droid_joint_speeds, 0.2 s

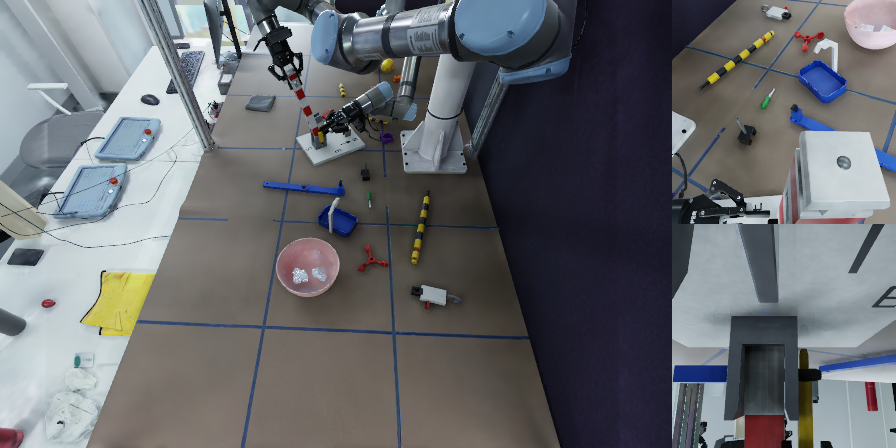R joints 11 -55 72 -7 44 209, 464 -1 112, 83 48 -29, -50 86 -1, 23. L joints -45 -190 -27 -45 -117 -151, 560 2 320, -41 47 -78, 86 50 -15, 34. Camera 360 1117 1016, 3 -58 -82, -100 -4 -2

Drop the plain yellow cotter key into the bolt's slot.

[-0.03, -0.06, 0.09, -0.04, -0.03, 0.00, 0.74, 0.00, 0.00, 0.00, 0.00, 0.00, 0.00, 0.61]
